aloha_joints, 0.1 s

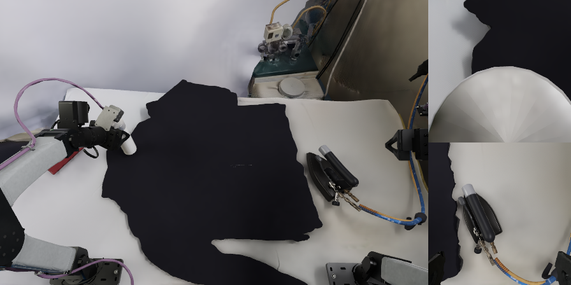R joints -13 75 92 -79 -6 -12, 277 -445 322, 48 0 -88, 1 -100 1, 90. L joints 1 93 61 -22 18 20, 413 356 149, 57 -29 -77, -44 -90 2, 48. Camera -6 19 816, 50 2 -86, 2 -100 -1
[0.013, 1.623, 1.066, -0.378, 0.306, 0.358, 0.54, -0.221, 1.302, 1.599, -1.378, -0.101, -0.209, 1.00]

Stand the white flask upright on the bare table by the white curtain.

[0.166, 1.735, 1.215, -0.382, 0.403, 0.460, 0.05, -0.221, 1.302, 1.599, -1.378, -0.101, -0.209, 1.00]
